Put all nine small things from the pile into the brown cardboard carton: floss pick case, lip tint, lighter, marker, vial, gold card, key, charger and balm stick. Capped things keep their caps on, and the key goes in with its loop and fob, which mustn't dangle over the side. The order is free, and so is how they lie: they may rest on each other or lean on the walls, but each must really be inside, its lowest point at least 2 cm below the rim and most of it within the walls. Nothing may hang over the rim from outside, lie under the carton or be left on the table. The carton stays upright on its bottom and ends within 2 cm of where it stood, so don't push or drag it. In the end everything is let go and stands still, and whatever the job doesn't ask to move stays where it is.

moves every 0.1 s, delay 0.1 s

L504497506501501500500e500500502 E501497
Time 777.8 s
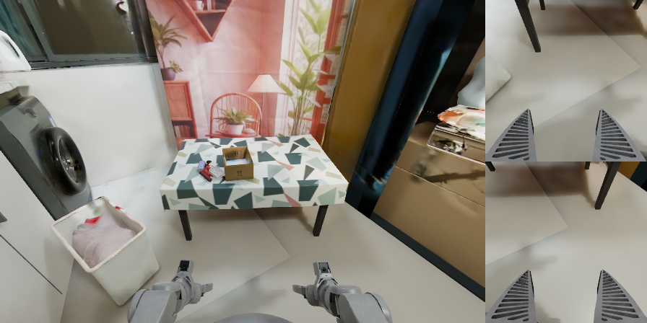C533 R570715349501586551600499499119e558610230 L455714351501586551600499499119e443610233 E500533

L515488522505504499500e499501509
L532473546510508497500e498501518
L548457567514512496500e497501529
L563440582519516496500e497500538
L578422590523520495500e496497545
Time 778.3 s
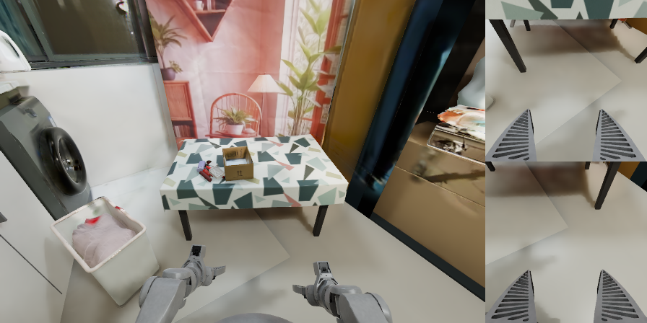C533 R570715349501586551600499499119e558610230 L472702369513578562599495486119e443610240 E500533

L591406589526524495500e496494552
L602391581528527496500e495490558
L561429547518517499500e497492537
L565425536519519500500e496488539
L597404526524529501500e496481552
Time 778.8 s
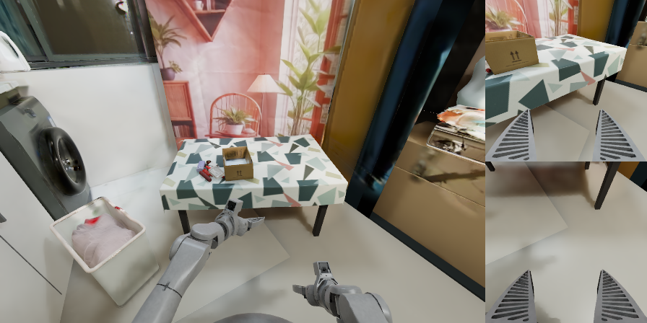C533 R570715349501586551600499499119e558610230 L514662402545549575586501449119e441607262 E500533

L568425520519521501500e497485539
L563428508520522503500e496480541
L589421485524533506500e496471551
L597413468529541510500e495460561
L576435455530541514500e494453560
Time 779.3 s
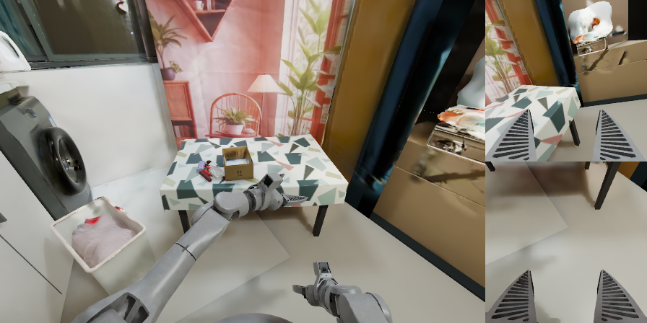C533 R570715349501586551600499499119e558610230 L560623400579526556548530418119e440596284 E500533

L553461445529541518500e494447555
L526487443527539522500e493443549
L498509450525537526500e493440543
L469525462523534529500e493439537
L442533477522531531500e493438531
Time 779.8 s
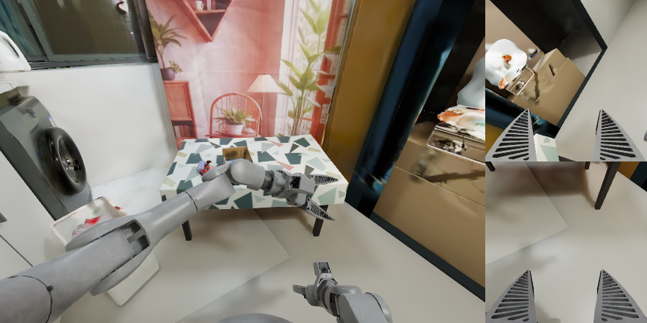C533 R570715349501586551600499499119e558610230 L578617368590544505471567432119e438571307 E500533

L419536492520528532500e492438524
L401531508518525532500e493440519
L388522520516521532500e493443513
L382511527514517531500e492446508
L381500532512514530500e492450504
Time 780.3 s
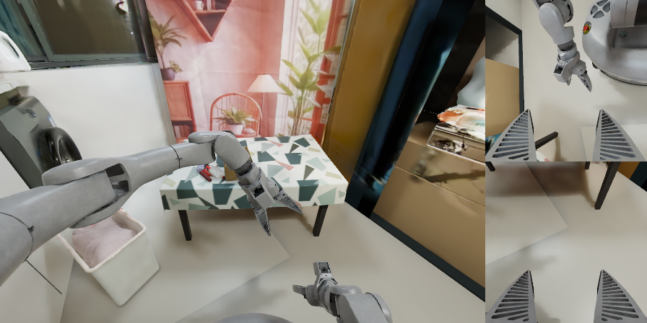C533 R570715349501586551600499499119e558610230 L534636363550586489414547478119e435544317 E500533

L386489533510511527500e493456501
L396482530509509523500e492461499
L409479526507506520500e492467497
L425478522506504516500e494474497
L446482516504503512500e496481497
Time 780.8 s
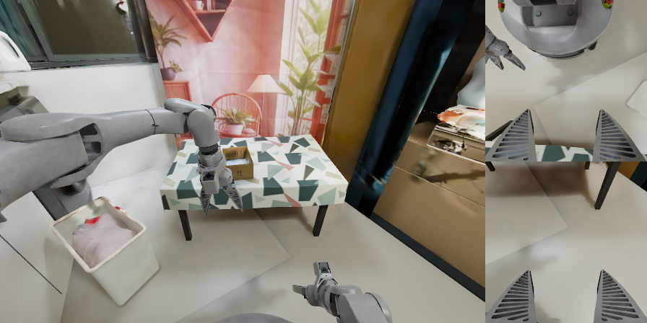C533 R570715349501586551600499499119e558610230 L483633375509600497400509498119e432526318 E500533

L466488510502502507500e498489498
L486494505501501503500e499495499
L496498501
L498499500
L498499501
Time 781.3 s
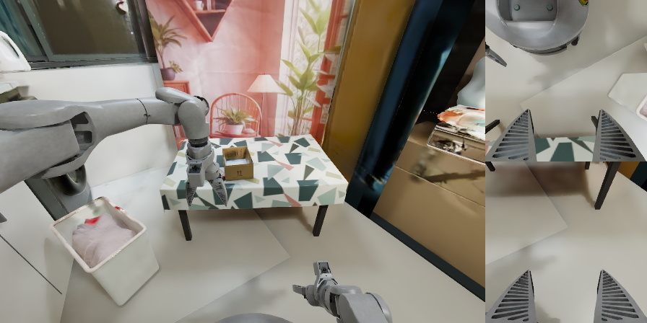C533 R570715349501586551600499499119e559610230 L472629378500600500400500501119e431521317 E500533

L498500501
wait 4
R508500489
R516500477
R530501457
R539502442
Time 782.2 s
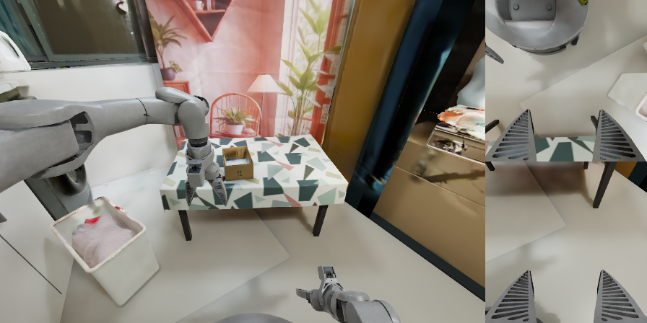C533 R574714344501586551600500499119e561609224 L472629379500600500400500501119e431521317 E500533

R545503431
R545503428
R542503431
R540503434
R529502450
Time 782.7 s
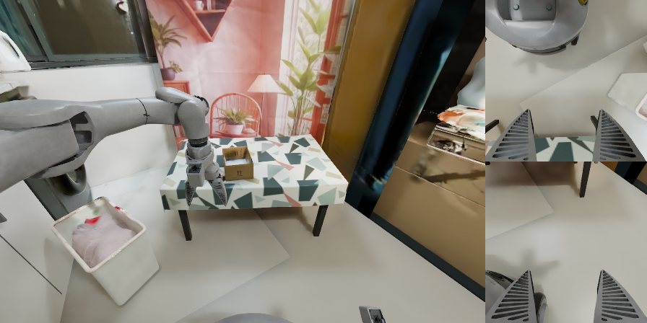C533 R595714314501586552600499499119e570602201 L472629379500600500400500501119e431521317 E500533

R520502464
R509500483
R504501493
hold
hold
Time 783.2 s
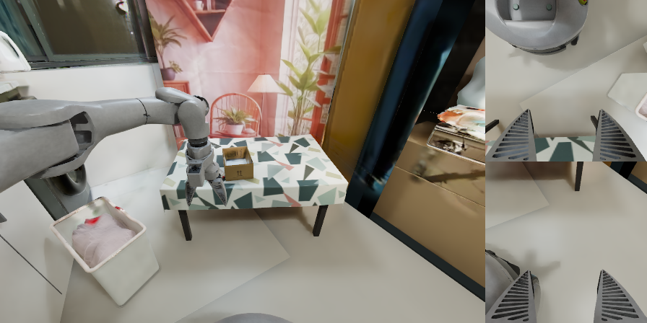C533 R602715302501586551600499499119e573596193 L472629379500600500400500501119e431521318 E500533

hold
B505500501
B510500501
B515500500
B519500500
B521500500
B522500500
B522500500
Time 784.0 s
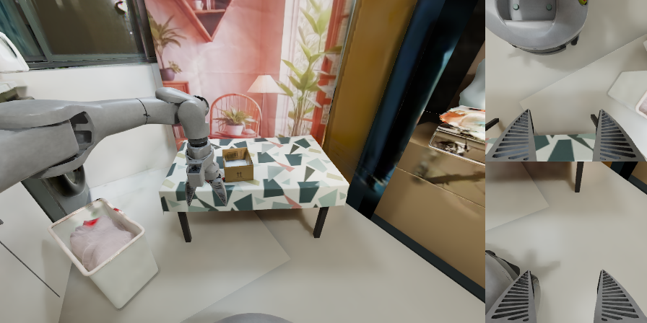C533 R599714301501586551600499499119e569595192 L469628378500600500400500501119e428520317 E500533

B522500500
B522500500
B522500500
B522500500
B522500500
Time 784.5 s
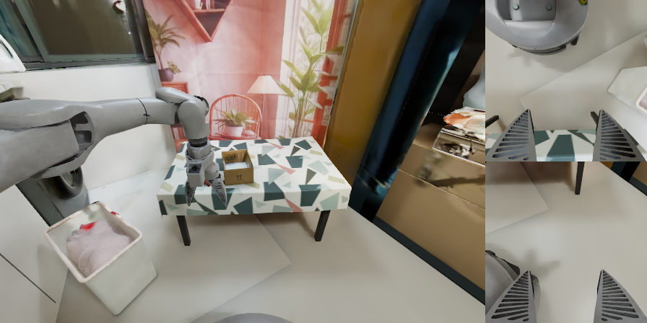C533 R597713302501586551600499500119e569594192 L467627378500600500400500500119e426519317 E500533

B522500500
B522500500
B522500500
B522500500
B522500500
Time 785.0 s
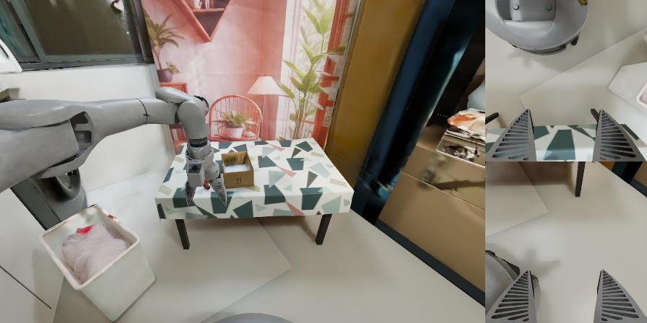C533 R595716301501586551600499498119e565597192 L466630380500600500400500502119e424522319 E500533

B522500500
B522500500
B522500500
B522500500
B522500500
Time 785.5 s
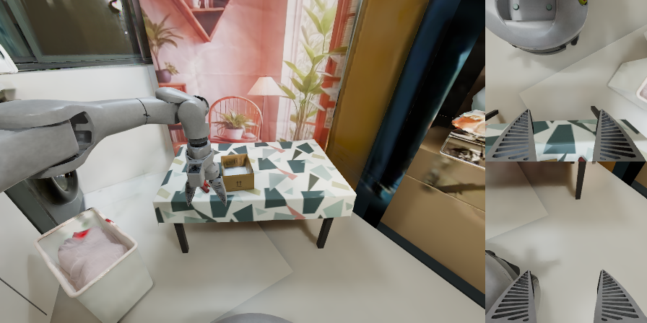C532 R598713305501586551600499499119e568595196 L468628383500600500400500501119e427520322 E500533

B522500500
B522500500
B522500500
B522500500
B522500500
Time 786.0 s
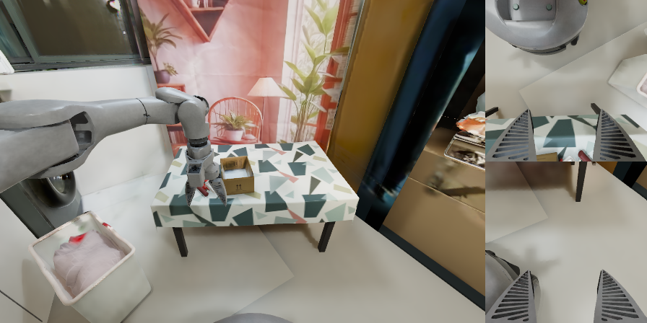C532 R598710306501586551600499498119e567592196 L468624384500600500400500502119e427517323 E500533

B522500500
B522500500
B522500500
B522500500
B522500500
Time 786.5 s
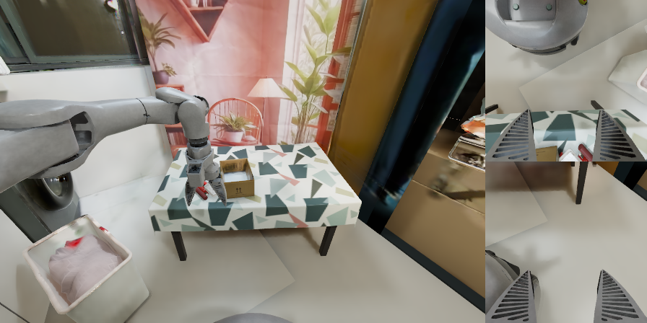C533 R598713296501586551600499498119e568595187 L469628374500600500400500502119e427520314 E500533

B522500500
B522500500
B522500500
B522500500
B522500500
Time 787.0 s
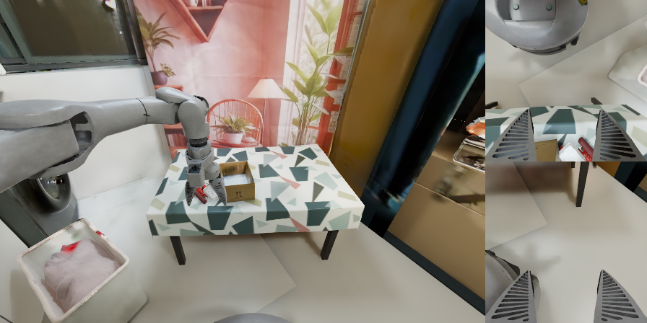C532 R601712307501586551600499499119e572594197 L471626384500600500400500501119e430519322 E500533

B522500500
B522500500
B522500500
B522500500
B522500500
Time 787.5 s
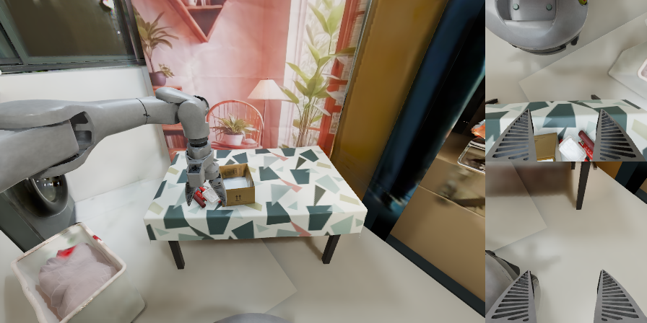C533 R600713298501586551600499499119e570595188 L470628375500600500400500501119e429520314 E500533

B522500500
B522500500
B522500500
B522500500
B522500500
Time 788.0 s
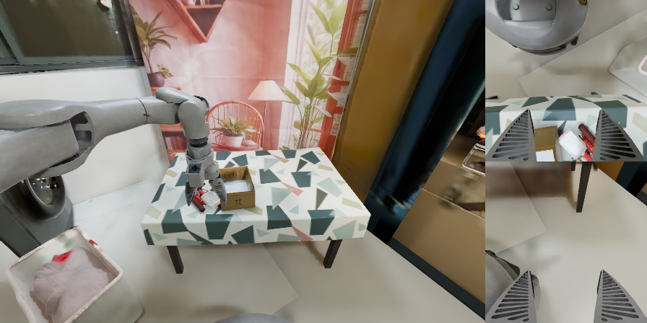C532 R596713301501586551600499498119e566595191 L467627379500600500400500502119e425520318 E500533

B522500500
B522500500
B522500500
B522500500
B522500500
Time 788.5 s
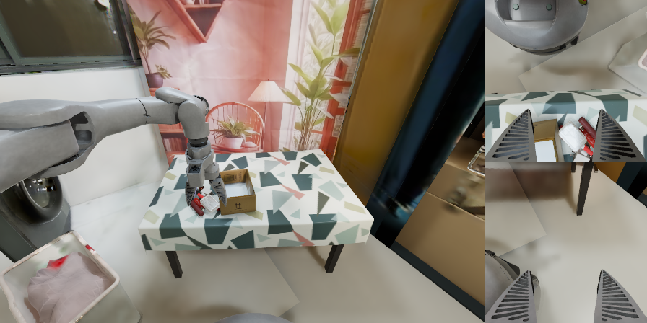C532 R598713300501586551600499499119e568595191 L468627378500600500400500501119e427520317 E500533

B522500500
B522500500
B522500500
B522500500
B522500500
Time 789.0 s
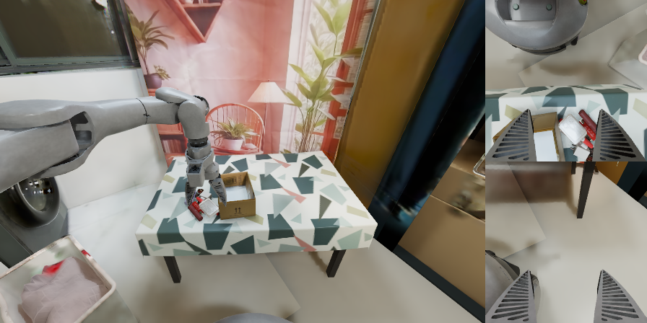C532 R599713300501586551600499498119e569595191 L470628378500600500400500502119e428520317 E500533

B522500500
B522500500
B522500500
B522500500
B522500500
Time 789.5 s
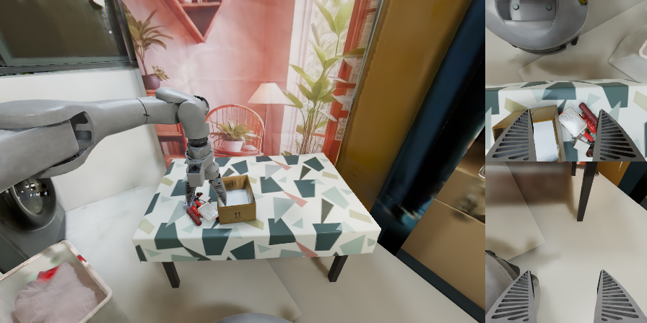C532 R601712299501586551600499499119e572594190 L472626377500600500400500501119e431519316 E500533

B522500500
B522500500
B522500500
B522500500
B522500500
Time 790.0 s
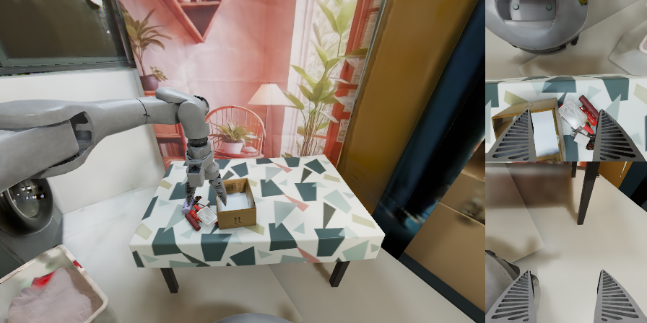C532 R600714307501586551600499499119e571595197 L470628383500600500400500501119e429521322 E500533

B522500500
B522500500
B522500500
B522500500
B522500500
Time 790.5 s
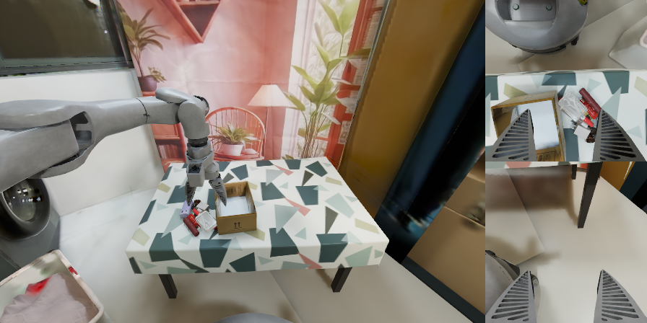C532 R597715303501586551600499499119e567596194 L467629380500600500400500501119e426522319 E500533

B522500500
B522500500
B522500500
B522500500
B522500500
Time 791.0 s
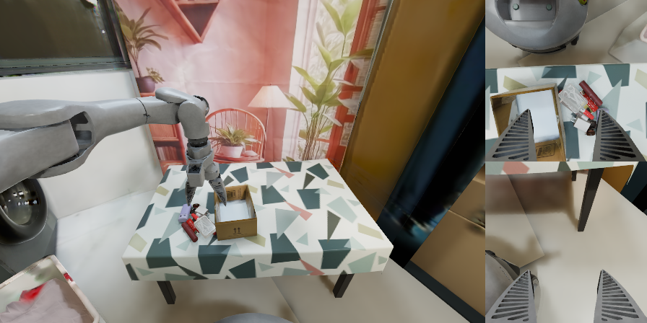C533 R595714301501586551600499499119e565595192 L466628379500600500400500501119e424521318 E500533

B522500500
B522500500
B522500500
B522500500
B522500500
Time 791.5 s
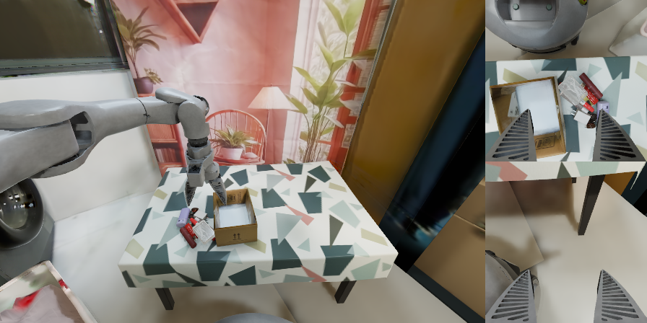C533 R601717305501586551600499500119e573599195 L471631381500600500400500500119e430524320 E500533

B522500500
B522500500
B522500500
B522500500
B522500500
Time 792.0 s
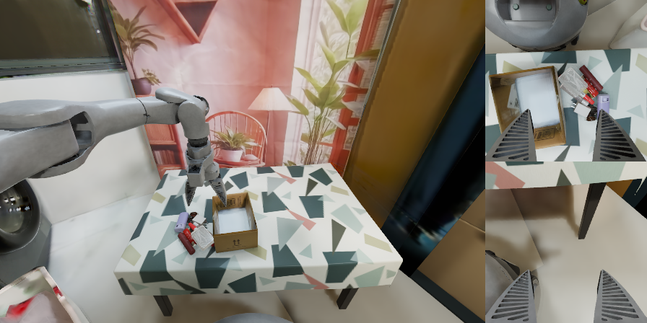C532 R594714299501586551600499499119e564595190 L464628377500600500400500501119e423520316 E500533

B522500500
B522500500
B522500500
B522500500
B522500500
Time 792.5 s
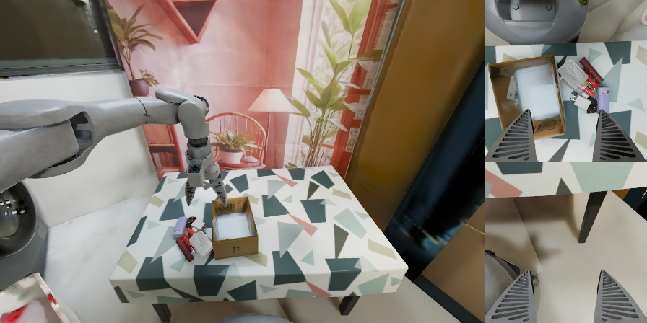C532 R599711301501586551600499499119e569592192 L469625378500600500400500501119e428518317 E500533

B522500500
B517500500
B512500500
B507500500
hold
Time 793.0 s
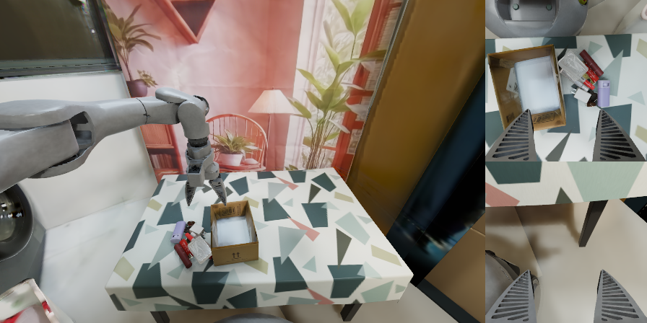C532 R596710298501586551600499499119e566591189 L467624376500600500400500501119e425517315 E500533

hold
hold
hold
L494502489500500500460
L488504478500500500460
L481507467497490499467
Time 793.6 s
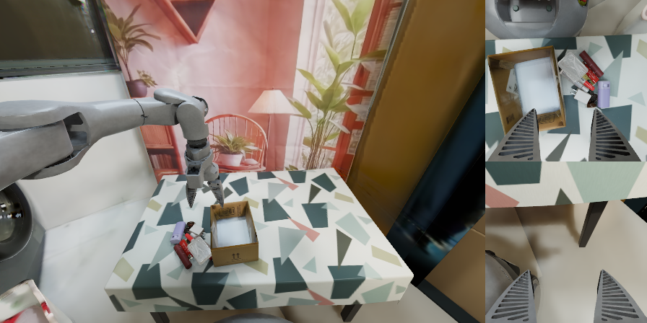C532 R596710298501586551600499499119e566591189 L466625373500600500400500502088e422516313 E500533

L477509462494480498493e464488479
L481511467493473496500e471489481
L488509477494472495500
L493516483494472495500
L495524484493472494500
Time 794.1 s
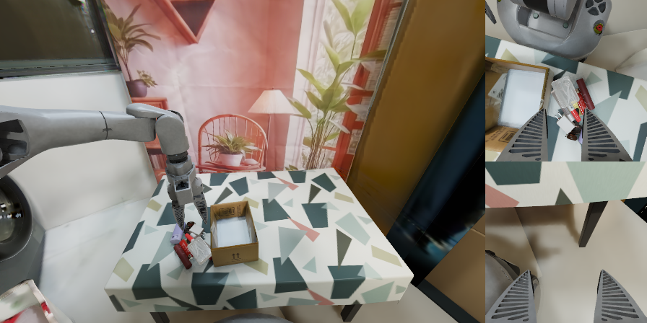C532 R596710298501586551600499499119e566591189 L457631358506599491406503465067e407514305 E500533

L499532487493473494500e492505494
L502535491494475494500e497505498
L504522502498484496500
L504515503499491497500
L502510499499496499500
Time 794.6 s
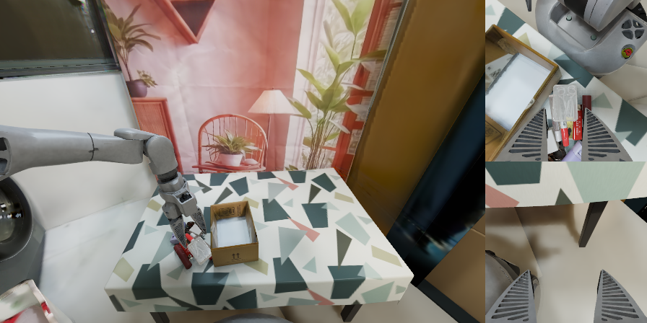C532 R596710298501586551600499499119e566591189 L457644354519597487426506433067e403518303 E500533

L501505498
L502501499
L502501499
L502501498
L502501499
hold
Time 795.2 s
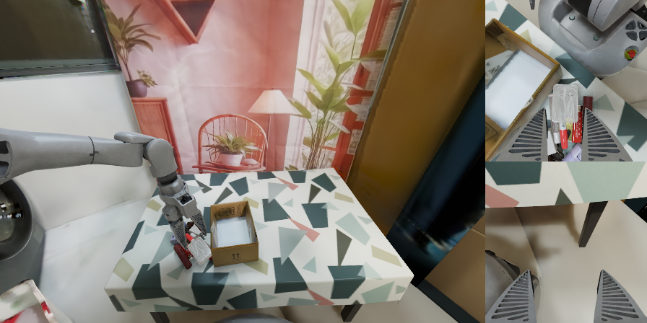C532 R596710298501586551600499499119e566591189 L457645354520597487428505431067e403519303 E500533

hold
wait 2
L501504499
L502507499
L502509499
L501510499
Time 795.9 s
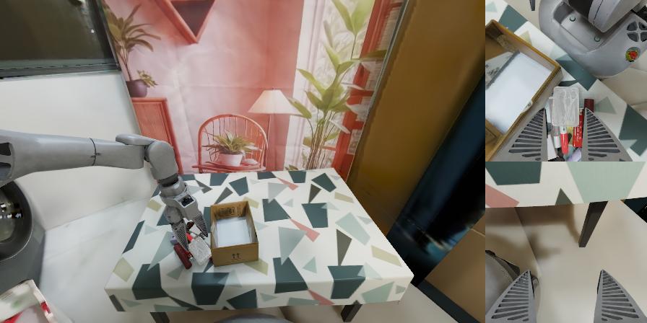C532 R596710298501586551600499499119e566591189 L458647353521597487428506431067e404519303 E500533

L499510499
L499510499e506497505
L500510500e507496505
L503504504
L503505503
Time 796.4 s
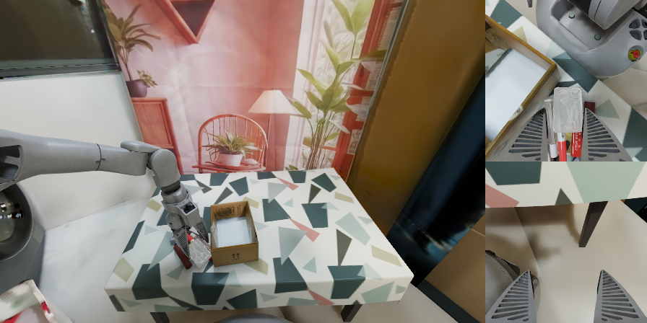C532 R596710298501586551600499499119e566591189 L459652352520597486428505431067e406520305 E500533

L501508500
L500506499
L498503500
L498501502
L498501502
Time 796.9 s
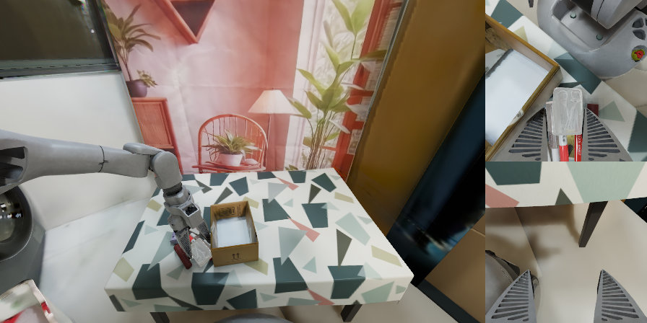C532 R596710298501586551600499499119e566591189 L460654352521597486428506430067e407521306 E500533

L498501501
L498500501
hold
L499500500500500500472
L499500500500500500472
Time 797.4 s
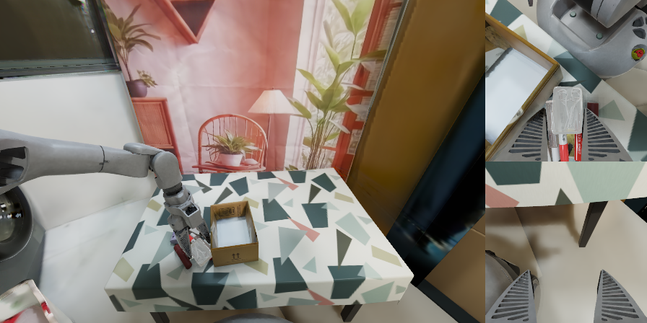C532 R596710298501586551600499499119e566591189 L460654352520597487428506431062e407521306 E500533

L500500500500500500483
L500500500500500500483
L500500500500500500483
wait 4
L499492500
L498485500
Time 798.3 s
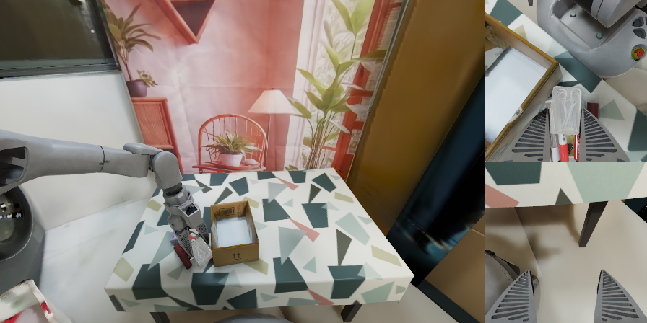C532 R596710298501586551600499499119e566591189 L459654352520597487428505431057e407520305 E500533

L497470500500501500490
L498458501500502500490
L502444504500509502490
L506435506500515504490
L528447516501521506490e544463521
